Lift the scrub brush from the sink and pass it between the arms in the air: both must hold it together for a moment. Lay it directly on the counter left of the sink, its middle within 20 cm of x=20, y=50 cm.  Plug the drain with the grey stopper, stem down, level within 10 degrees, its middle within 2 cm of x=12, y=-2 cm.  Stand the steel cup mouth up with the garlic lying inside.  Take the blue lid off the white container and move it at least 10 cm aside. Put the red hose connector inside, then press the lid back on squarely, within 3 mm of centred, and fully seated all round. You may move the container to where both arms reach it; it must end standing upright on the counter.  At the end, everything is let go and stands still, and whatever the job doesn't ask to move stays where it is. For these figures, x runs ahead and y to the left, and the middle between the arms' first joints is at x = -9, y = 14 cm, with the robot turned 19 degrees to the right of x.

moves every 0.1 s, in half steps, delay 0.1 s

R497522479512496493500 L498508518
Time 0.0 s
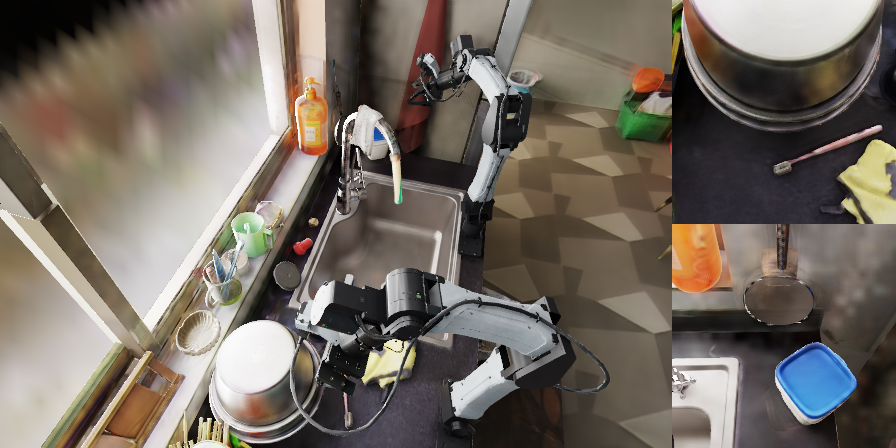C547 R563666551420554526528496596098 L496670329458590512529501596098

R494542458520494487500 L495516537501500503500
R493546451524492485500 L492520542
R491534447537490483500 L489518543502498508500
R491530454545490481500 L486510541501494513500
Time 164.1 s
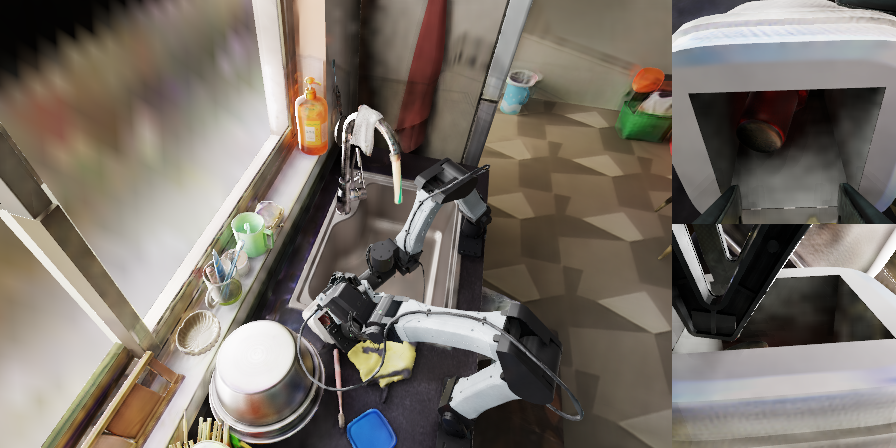C547 R497722382422515439448430549089 L502717369468584543570490571042

R498500499480496483490 L512476484
R497500498471494472490 L512476484
R497500498463492465490 L512478481
R496500500458492461490 L513478480499504502500
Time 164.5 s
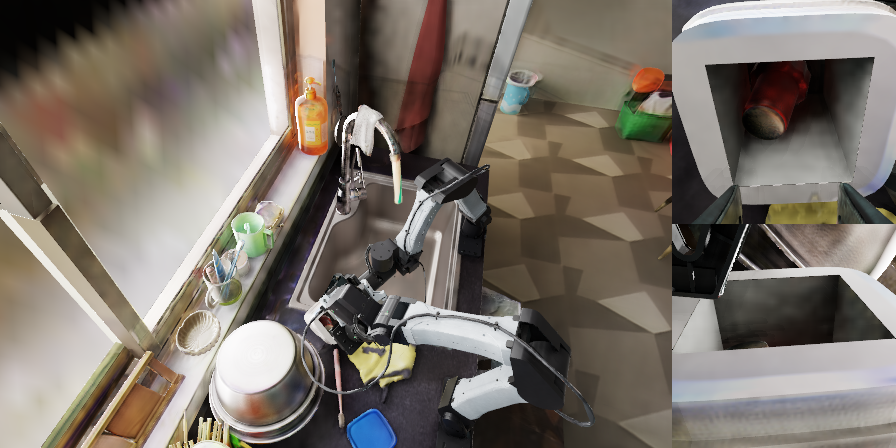C547 R498724381426517435438443555089 L504715365467585542569491571042

R492498502456494460490 L516484475496506502500
R491494499455492459490 L519492470493508503500
R492496495455492459490 L521498463492508505500
R492498495453490458490 L525508457488508504500
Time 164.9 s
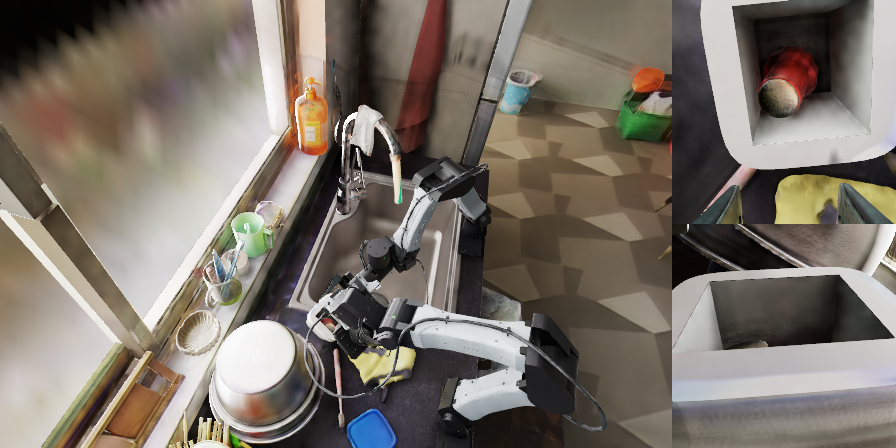C547 R498723382430516430430464562089 L505713362466585541571494571042

R493506496456492458490 L527512453486510503500
R495510497459492460490 L526514452483510504500
R495516497465494469490 L524514451483510504500
R493516496471494479490 L524514451483510504500
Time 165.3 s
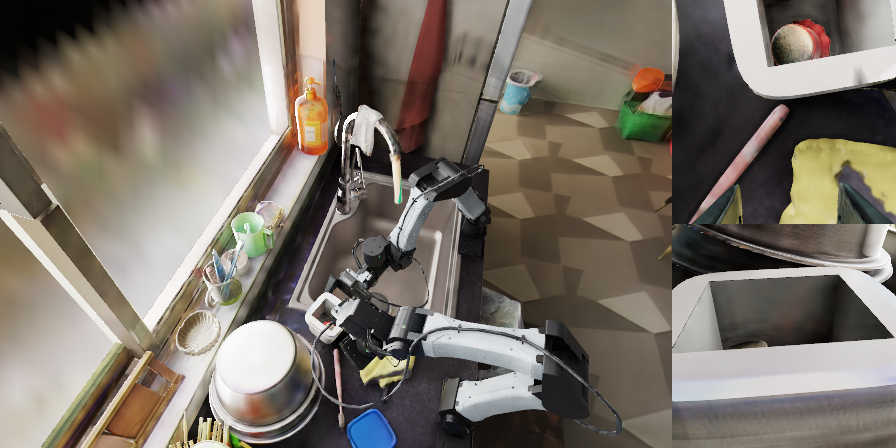C547 R498726381436517425423493564089 L509715354466587535573501568042

R490518496479496489490 L524514451483510504500
R491516499486498496490 L524514451483510504500
R490508501490498501490 L526514452483510504540
R489508502492498502490 L527514451483510504540
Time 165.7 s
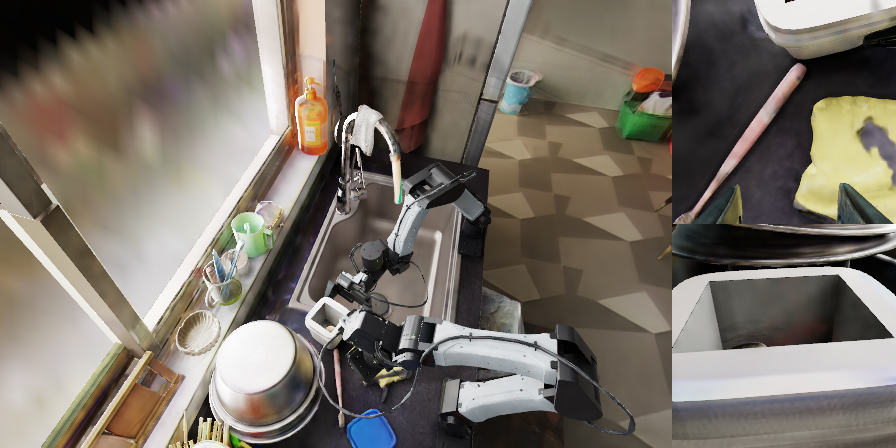C547 R498730381437515423422500563089 L513717346465589530575507566071

R489512502 L526514452485510502537
R491516504 L524514451484510499517
R492516505 L522516450483510496509
R492516505 L522518450485510493500
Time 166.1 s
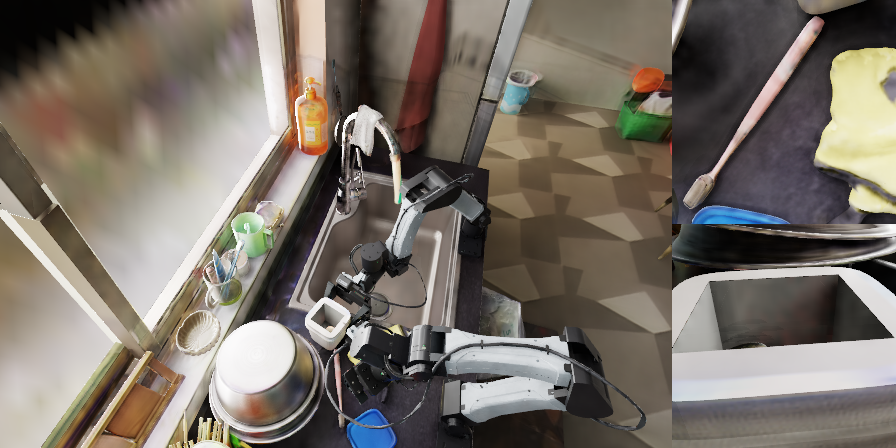C547 R498730380438512423422500563089 L515719339465590524576512564098

R492516505 L524518451487510491500
R492516505 L525516454488510490500
R492516505502502497514 L525516457489512491500
R492516505502502497510 L525516457490512489500
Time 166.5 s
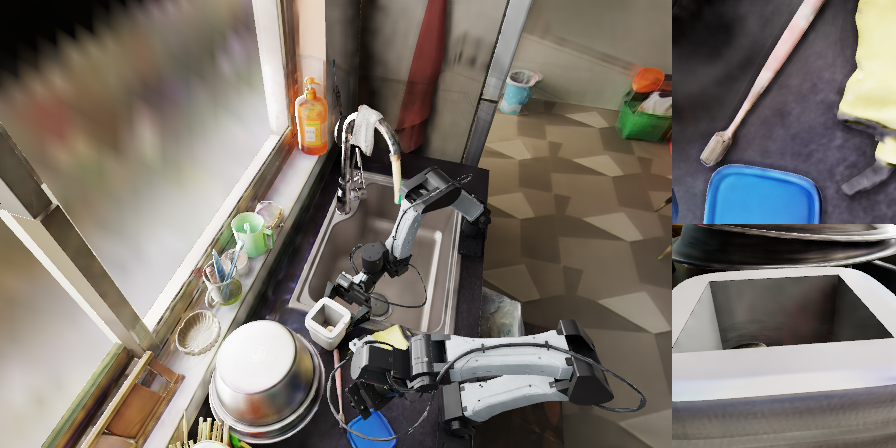C547 R498730380438511423422500563089 L517720331468593519576514563098

R508510524504502493509 L524518458490512489500
R529512544510502488500 L526518460491514487500
R553510562512500484500 L525518461491514487500
R565488565512500489500 L526518460492512486500
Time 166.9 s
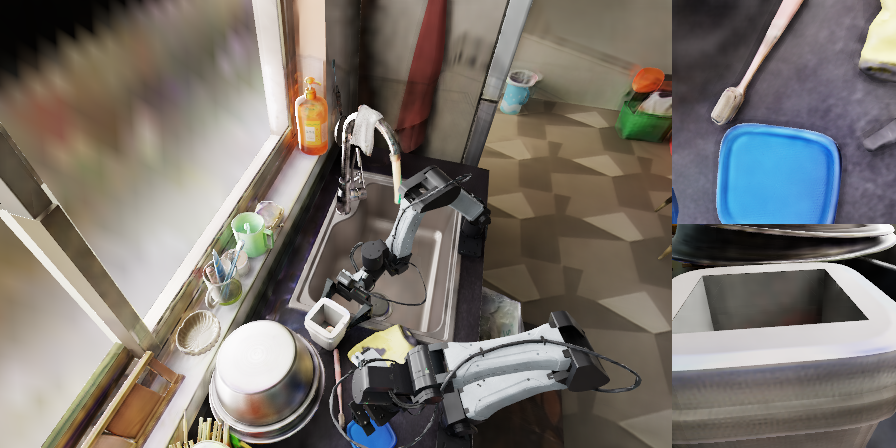C547 R501730387437515424423501564098 L519723322472595514578514560098

R569470558509498494500 L524518463491512487500
R571474552508498495500 L523516465493512488500
R560486543508498495500 L520512472494512491500
R554492539507498497500 L518512476495510490500
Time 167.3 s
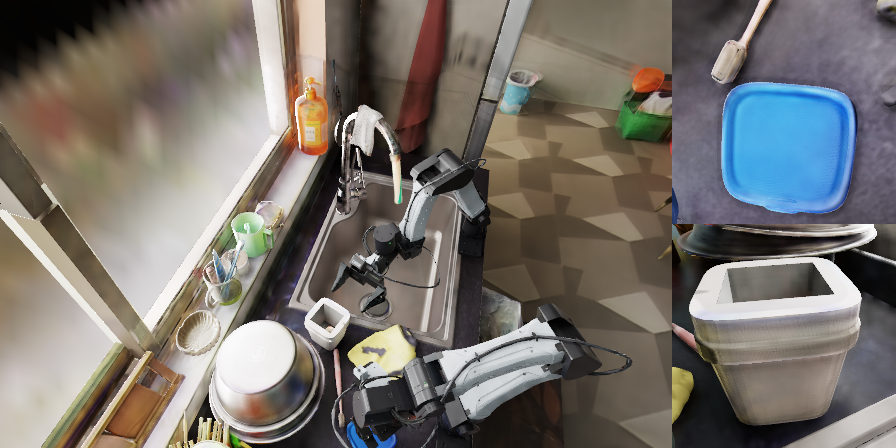C547 R510725395437517424423501564098 L521724316476597510580514558098

R548492533505498496500 L516510482496508491500
R544494531505498496500 L515510484496506491500
R539492525 L513506487497506493500
R534494521 L512506489499506494500
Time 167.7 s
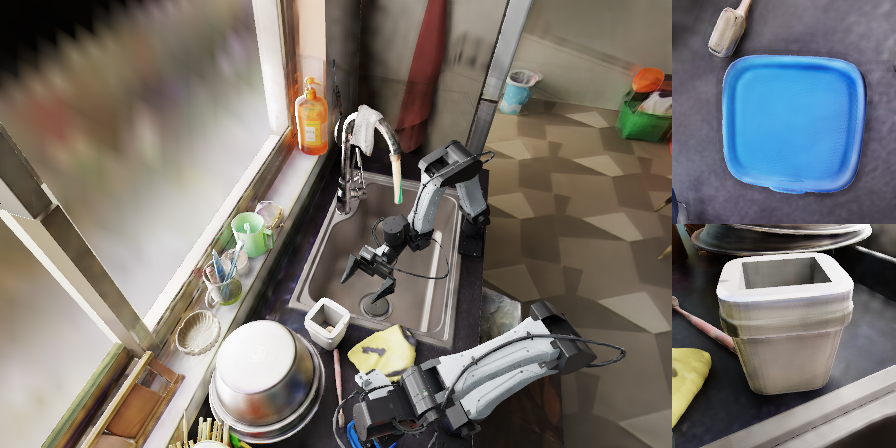C547 R515723399437517424423502564098 L522725314478597508582514556098

R530498519505498496500 L513506491500504493500
R525502516505498496500 L510506495502504494500
R524504515505498496500 L511504498502504494500
R526506514505498496500 L509504496500502496500
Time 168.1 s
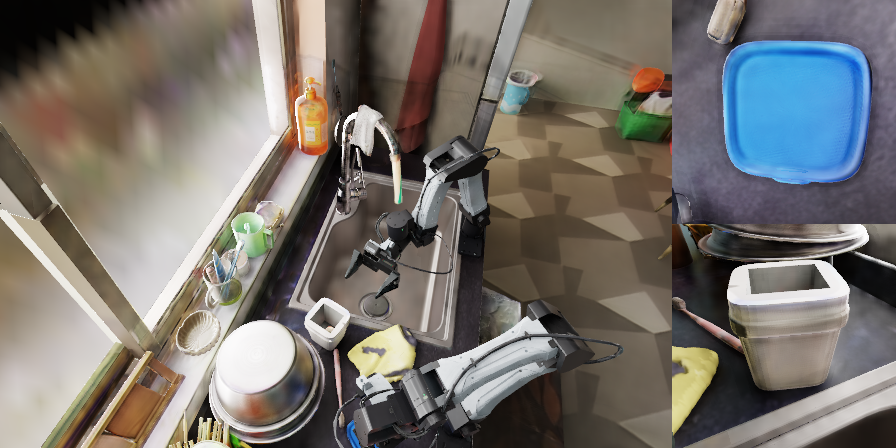C547 R517722401437517424423501564098 L523726312479598507583514555098

R530506517505498496500 L510504495502502494500
R526504514507498497500 L510504495502502494500
R520502510507498497500 L511504498502502494500
R516506508505498496500 L509502501
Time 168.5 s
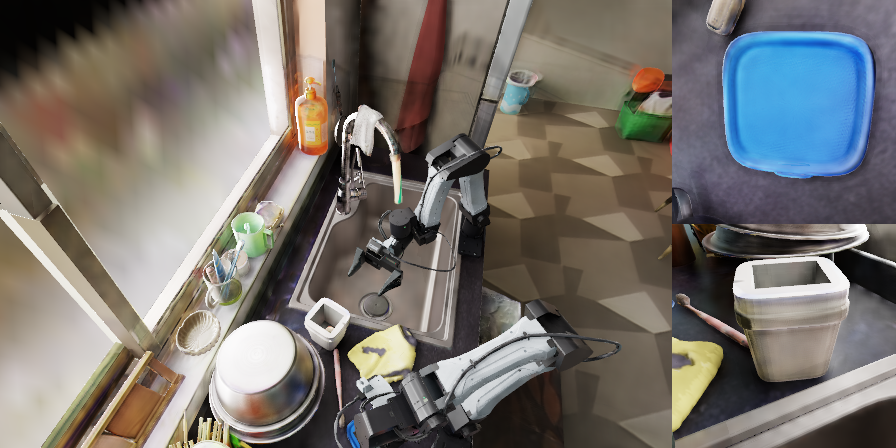C547 R519720402438516424423500563098 L523726311480598507583513554098

R515512507506500494500 L508502503
R515518507506500494500 L505502503
R515518507507500493500 L505502503
R513514506504500493500 L505500503
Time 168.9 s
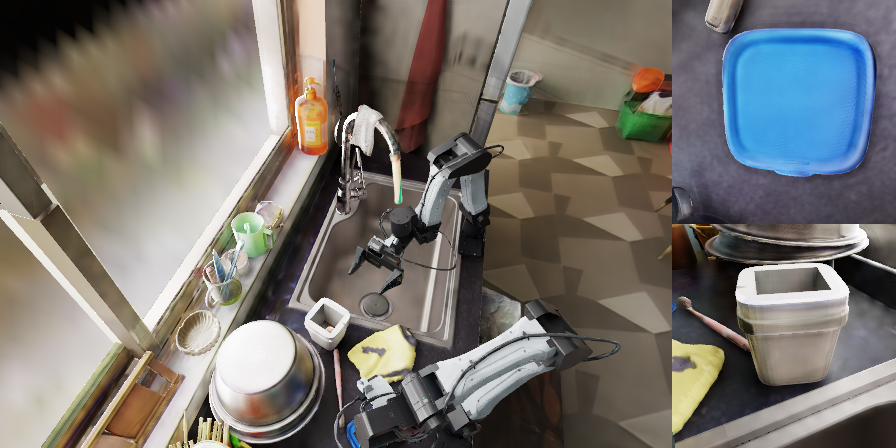C547 R520721403438517424423500563098 L523726311480598507583513554098

R508508503 L503500502
R503506502
R502506501
R502504501
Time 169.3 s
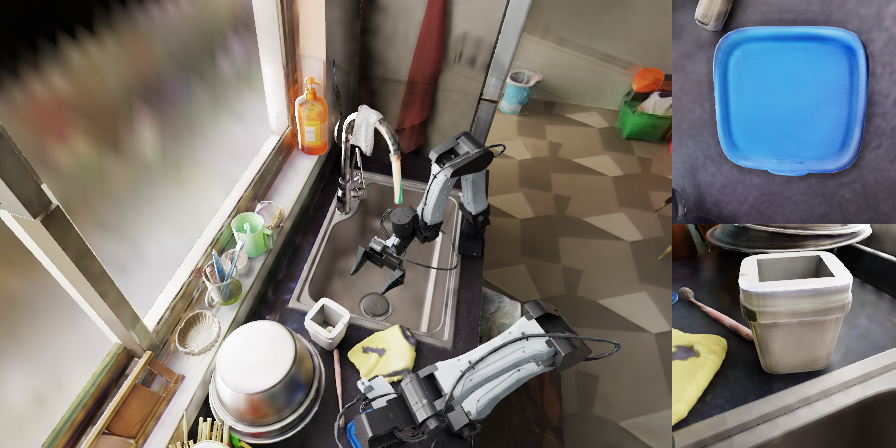C547 R521722403438519424422501563098 L524727311482598507583511554098

hold
hold
hold
L497498501
hold
hold
L497498501
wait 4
L488516511501502491500
L477530521501502484500
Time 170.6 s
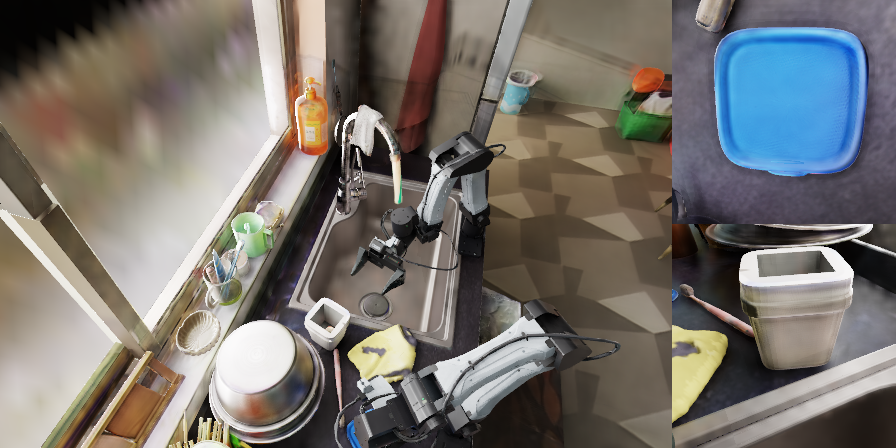C547 R521722403438520424422501563098 L523727312484598509584509553098

L480530520501502484500
L478532512498498489500
L479526503494496494500
L481528504494496494500
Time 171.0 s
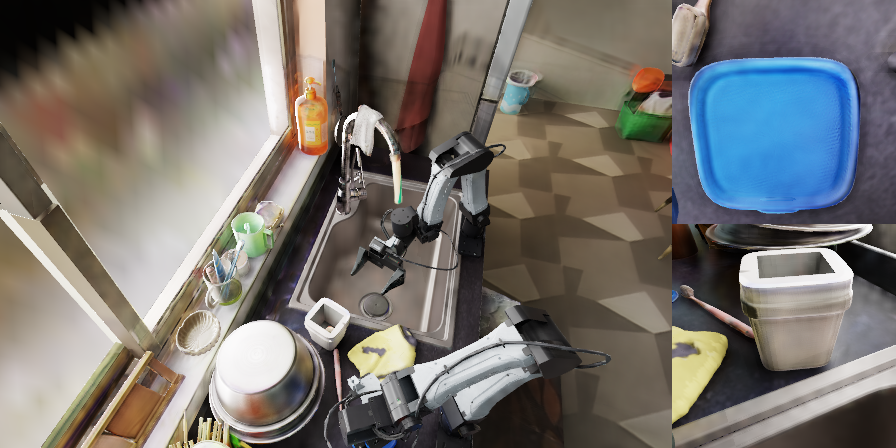C547 R521722403438519424422501563098 L521732315492599512586501552098

L486522503494498494500
L488518497494498498500
L492518495493498500500
L493520496494498498500
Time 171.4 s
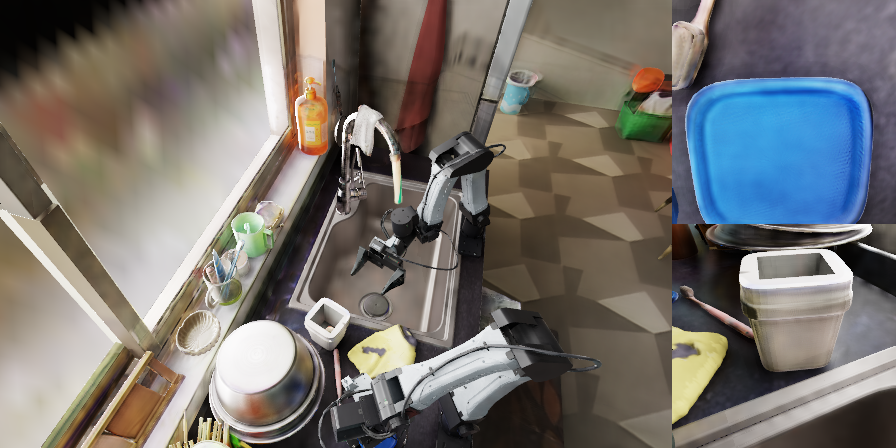C547 R521722403438519424422501563098 L519735316494599512586499552098

L498524496494498498500
L504524498495498497500
L507526497495498497500
L510528499494500494500
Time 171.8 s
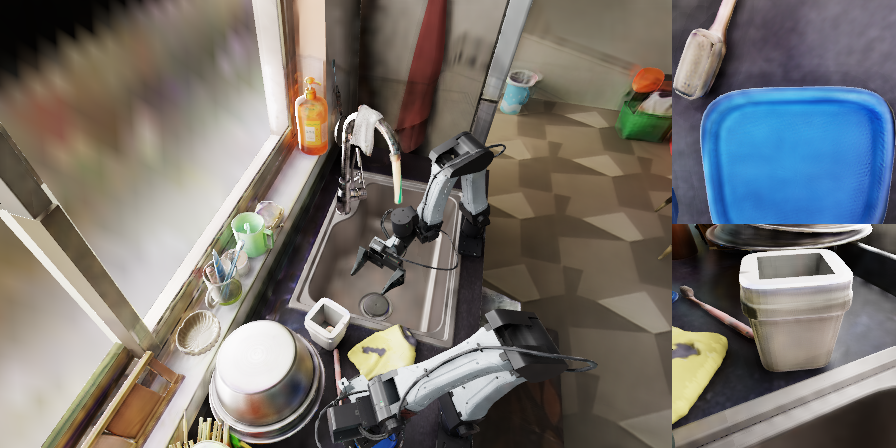C547 R521722403438519424422501563098 L517736316493599511585500552098

L512524500494500494500
L513520499493500496500
L513514499495498497500
L514514497495498497500
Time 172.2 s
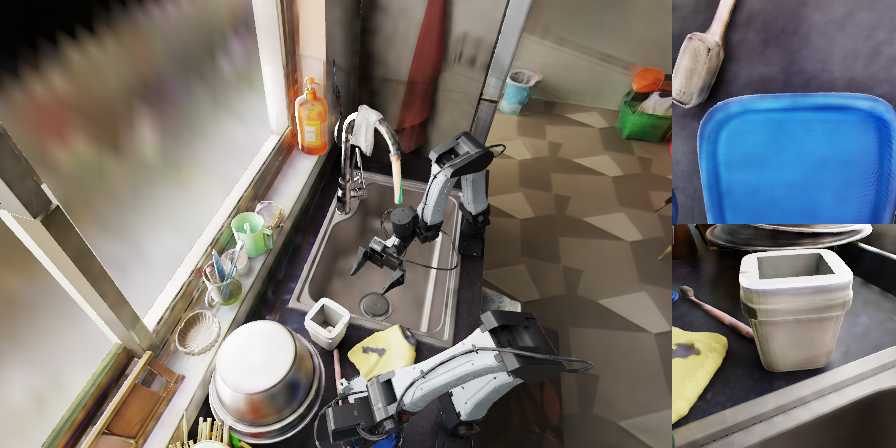C547 R521722403438519424422501563098 L517738316493599511586500552098

L514512497496498495500
L514512497496498495500
L511508498
L507506500
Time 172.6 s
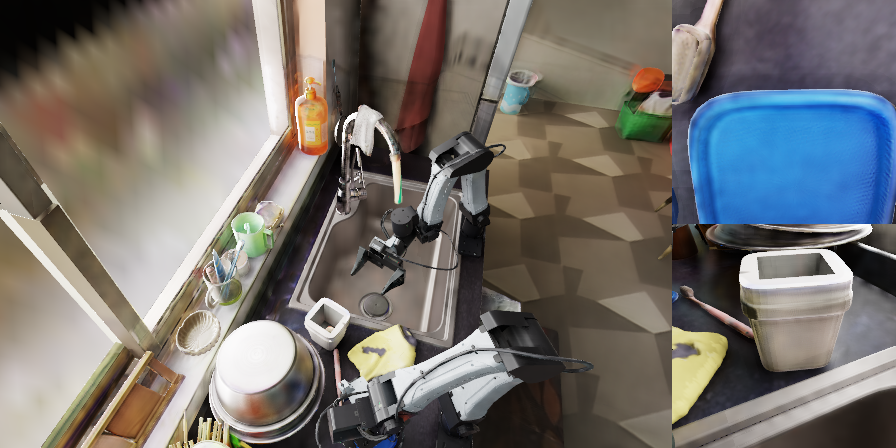C547 R521722403438519424422501563098 L519739316495599510585499553098

L503504499
hold
hold
hold
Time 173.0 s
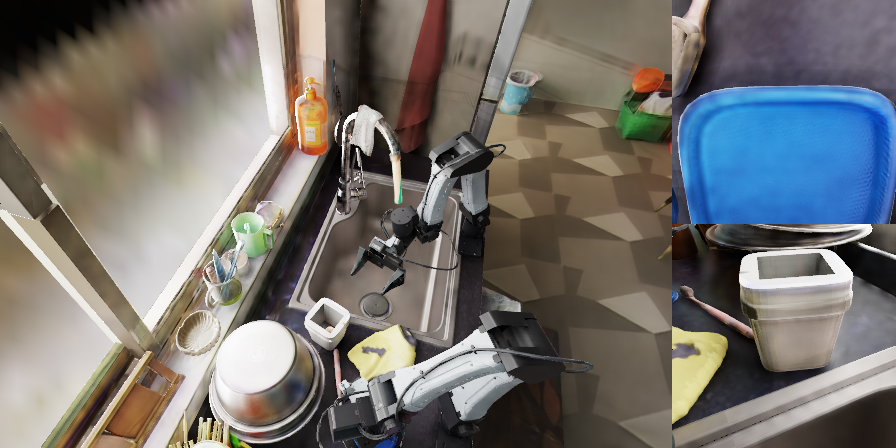C547 R521722403438519424422501563098 L519740316495599509585499553098

hold
L502506501
L500512500
L502516501
L500520500
L497518501
L497516501
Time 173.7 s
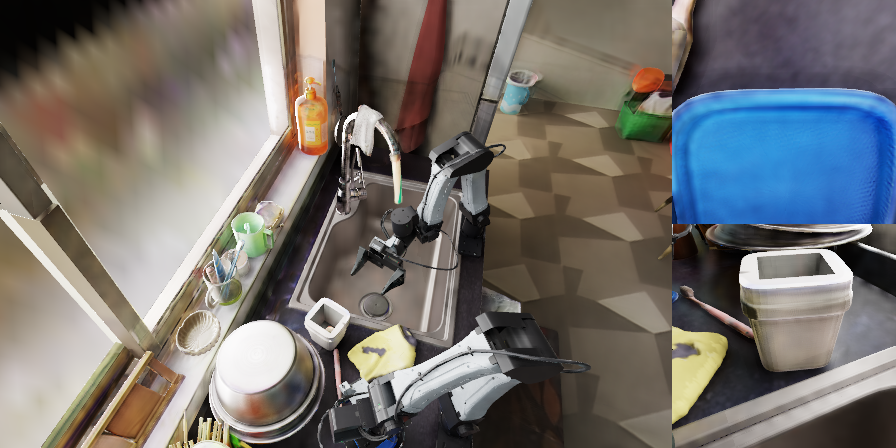C547 R521722403438519424422501563098 L519742316496599509585499553098

L496510500
L500508500
L502508501
L503508502
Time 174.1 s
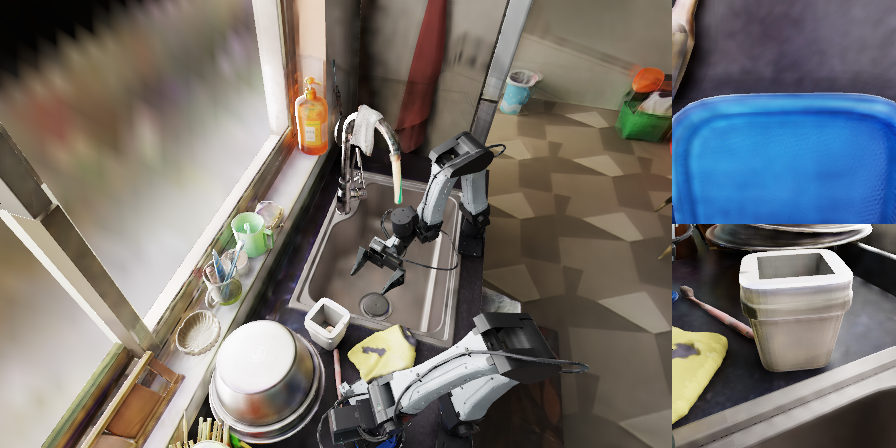C547 R521722403438519424422501563098 L519742316495599509585499553098

L503508502
L503508502
L503508502
L503508502
L503508502
L503510502502502497500
L503510502
L503510502
L503510502502500497460
L503510502502500497460
L503510502502500497460
L504510500502502497460
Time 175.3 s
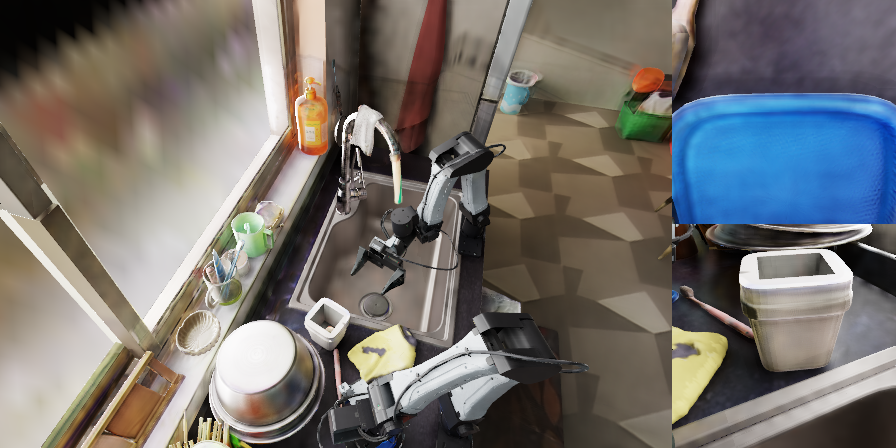C547 R521722403438519424422501563098 L519742316495599509585499553094

L504510500502502497460
L503510502
L503510502
L503510502
L503510502
L503510502
L503510502
L503510502
L503510502
L503486502
L503462502
L502438515501508498490
L497418527502516501490
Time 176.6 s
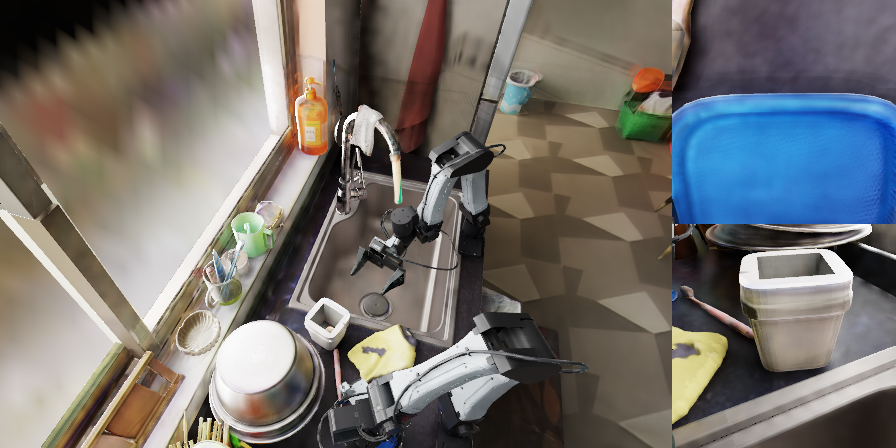C547 R521722403438519424422501563098 L519740316496599509585498552094

L501410550505530503490
L510412566507538500490
L518414580509544496490
L519414586513548494490
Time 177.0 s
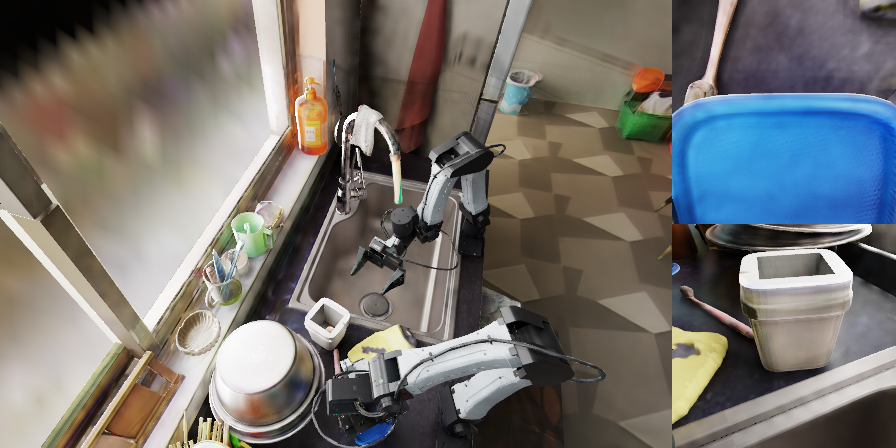C547 R521722403438519424422501563098 L517725327495599511594501533094

L519412590513550494490
L519412590515552495490
L520414591513552494490
L520418588514552492490
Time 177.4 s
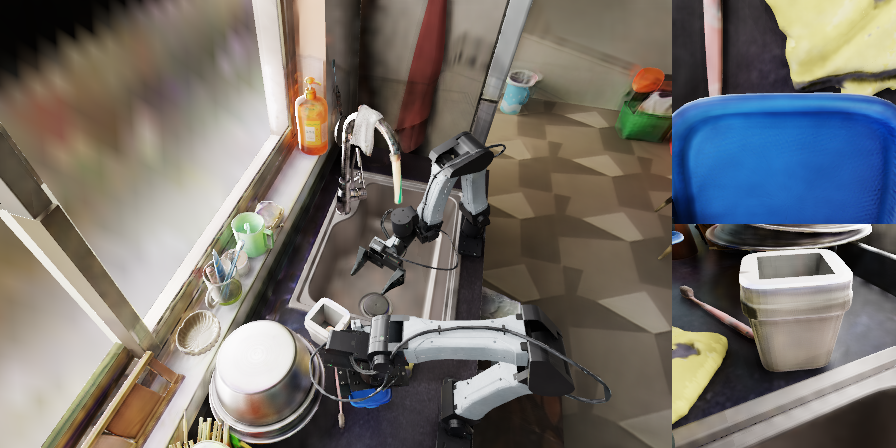C547 R521722403438519424422501563098 L517712341497599516600502506094

L512426586512552493490
L501430584509552494490
L481448575505548496490
L463462569503546499490
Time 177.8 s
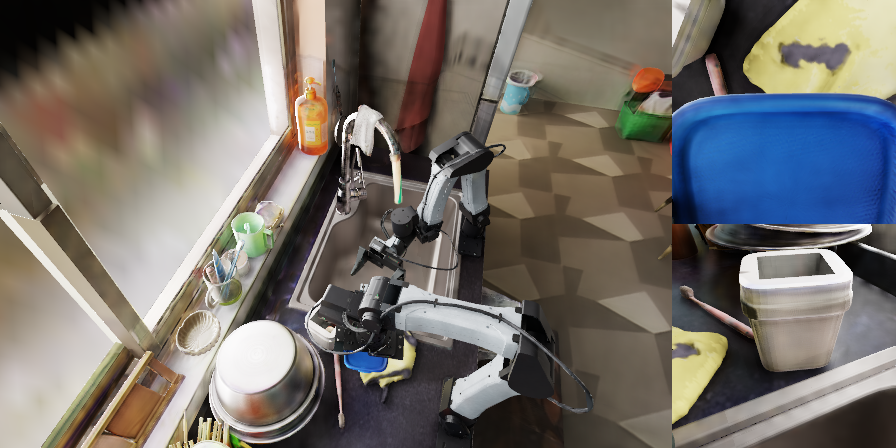C547 R521722403438519424422501563098 L515703353501598519598502482094

L462476552501538498490
L454482546499536502490
L446486544497536505490
L439488544496536507490
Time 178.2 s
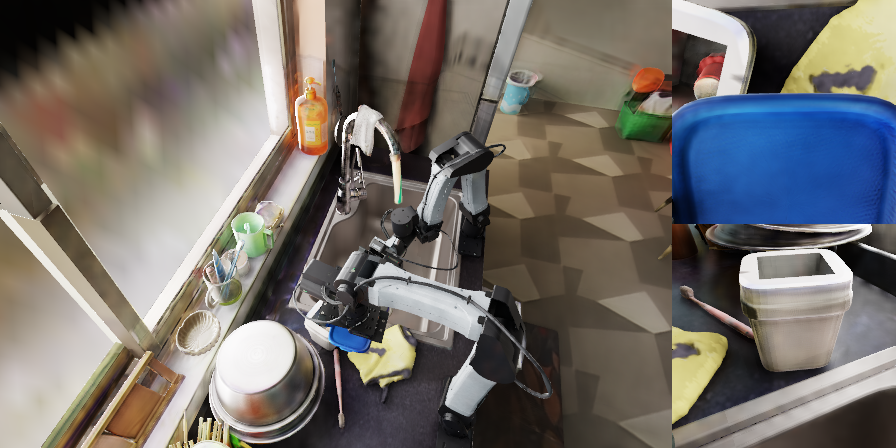C547 R521722403438519424422501563098 L505701362503598517593503464094

L456492529497530505490
L462492523497526505490
L469490518495524504490
L464488522497522505490
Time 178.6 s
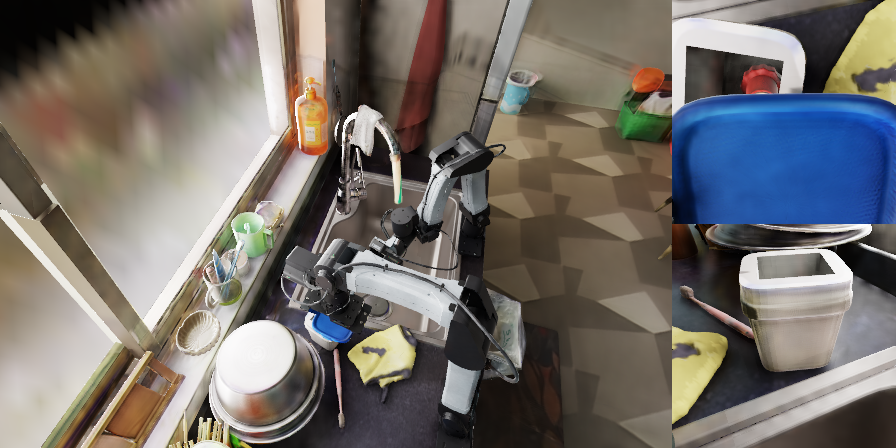C547 R521722403438519424422501563098 L497700367502599515588506453094

L471494519496520502490
L478496512496518502490
L484494511496516502490
L486494510497514501490
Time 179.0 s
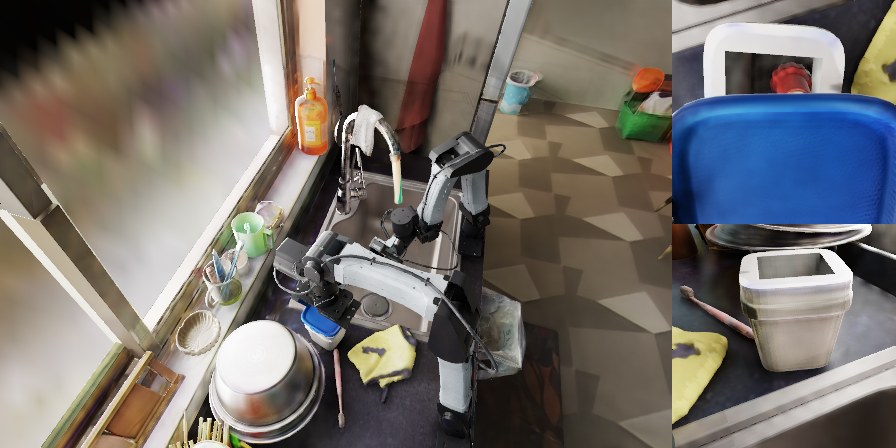C547 R521722403438519424422501563098 L493700370501599514585507447094

L486494510497514501490
L487496509496512500490
L491496506496512500490
L493496507498510499490
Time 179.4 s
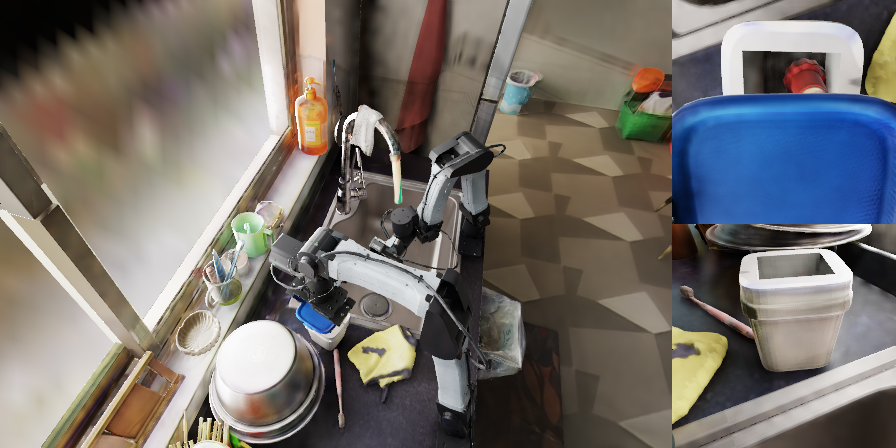C547 R521722403438519424422501563098 L491700371500599513582507444094

L498496503498508499490
L499496502498506499490
L502496501
L502496501
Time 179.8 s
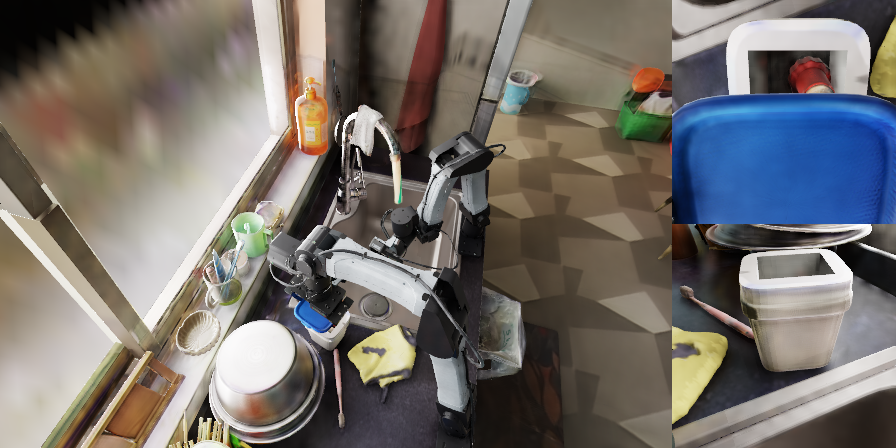C547 R521722403438519424422501563098 L490700371500599512582507443094

L502496501
L502496501
hold
hold
hold
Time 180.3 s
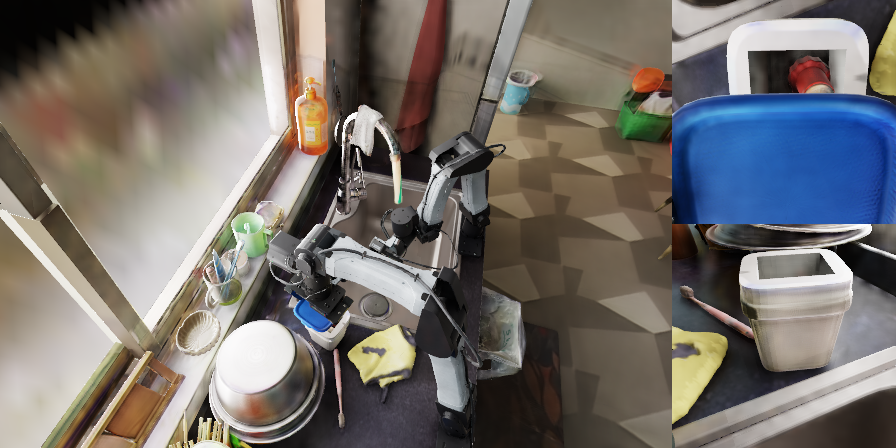C547 R521722403438519424422501563098 L490700371501599512581506441094

hold
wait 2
L505516510499498497490
L513532520497496493490
L519548526494496491490
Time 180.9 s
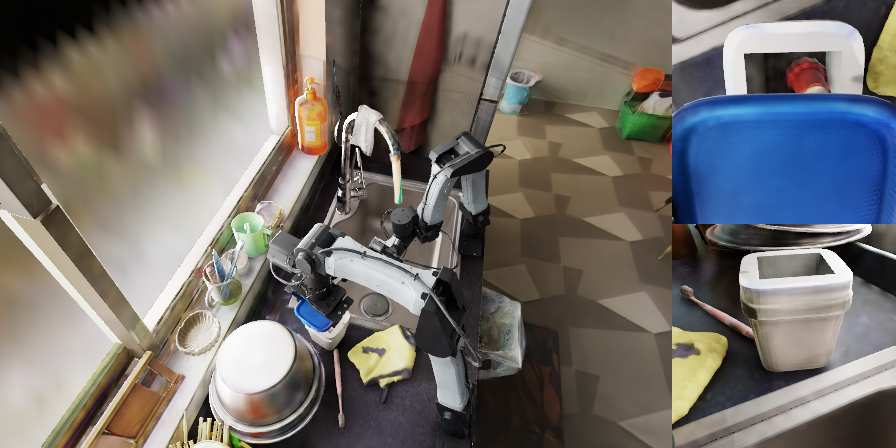C547 R521722403438519424422501563098 L491700372502599511580505440094

L522560526495492490490
L514560519495492492490
L506556513498490496490
L499550509500492500490
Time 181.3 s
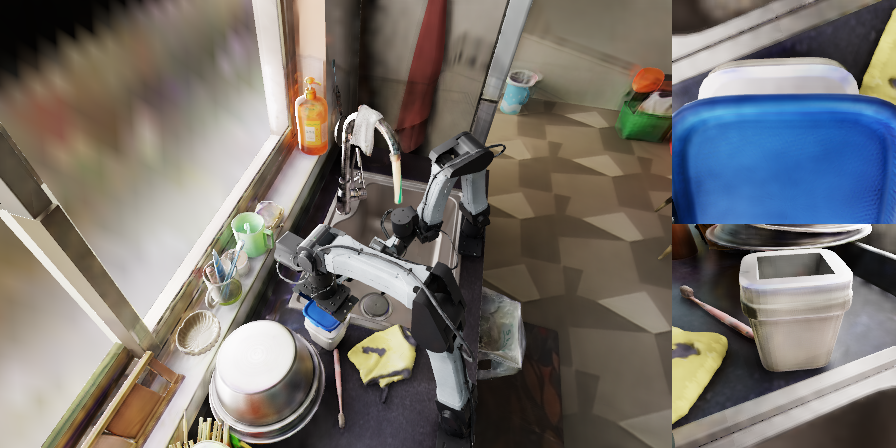C547 R521722403438519424422501563098 L495709376507599508581499441094

L497548505499492502490
L495542504501494503490
L493536503
L493536503
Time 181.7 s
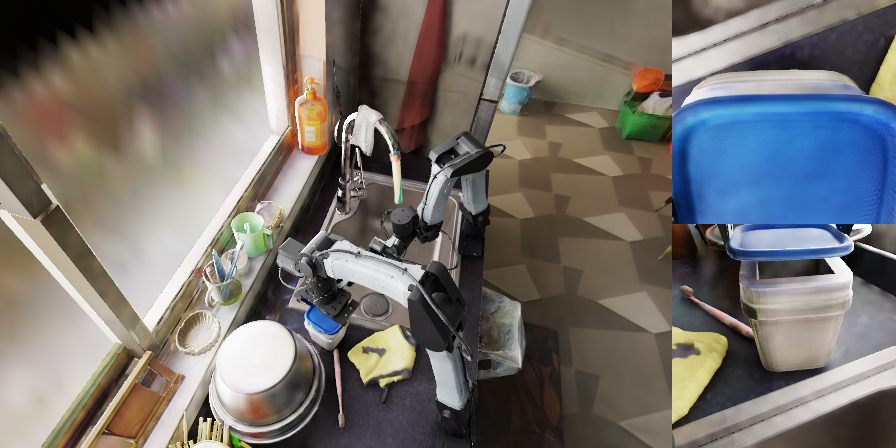C547 R521722403438519424422501563098 L495714376508599508581498442094

L494536501
L494542501
L497546501
L499556497
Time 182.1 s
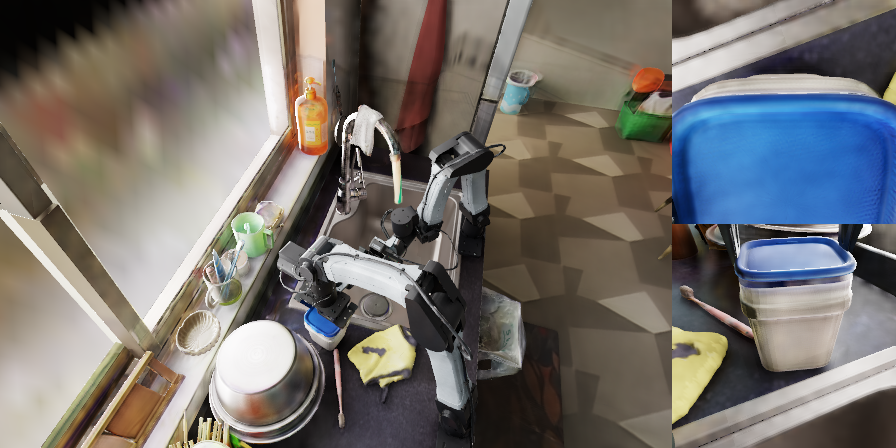C547 R521722403438519424422501563098 L495718377506599509581500442094

L500564496
L500560496
L499558494496496495490
L498532496496496495490
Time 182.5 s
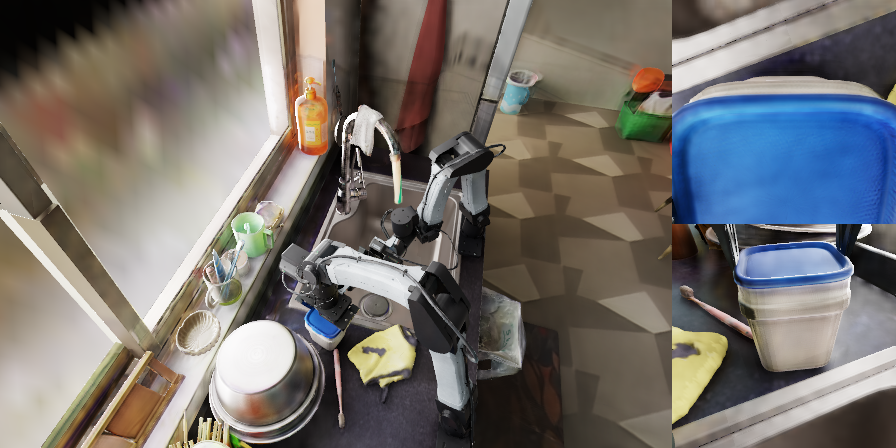C547 R521722403438519424422501563098 L495718377505599510581502442094

L498506496494496494490
L498490496496496495490
L497476498496496495490
L499478494
